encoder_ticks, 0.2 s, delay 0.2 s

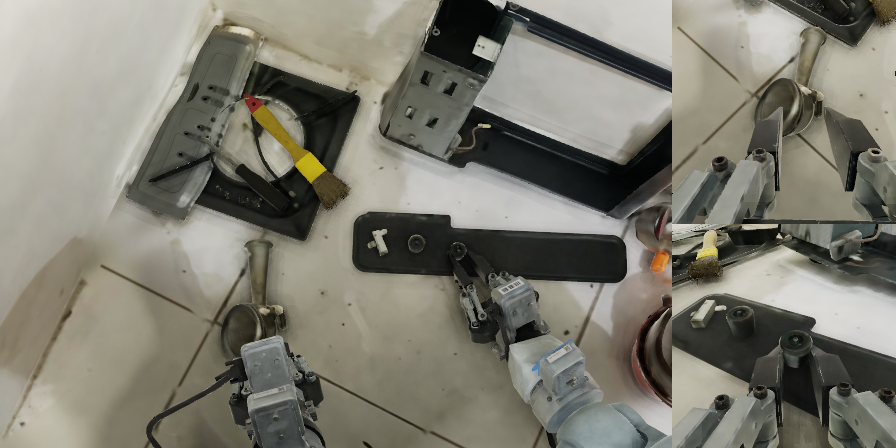R joints -62 63 -28 57 31 33 8, 396 -108 17, 82 42 -38, 45 -89 -1, 18. L joints 81 -62 23 -108 -46 3 -68, 273 125 125, 65 17 -74, 26 -97 0, 28. Camera 107 50 1188, 27 -1 -96, -2 -100 0
1339,2764,1732,2699,2399,2426,2144,18,2967,1342,2308,815,1529,2078,1280,28

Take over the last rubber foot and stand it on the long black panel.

1339,2764,1733,2697,2398,2428,2143,0,2970,1340,2304,815,1532,2081,1283,28
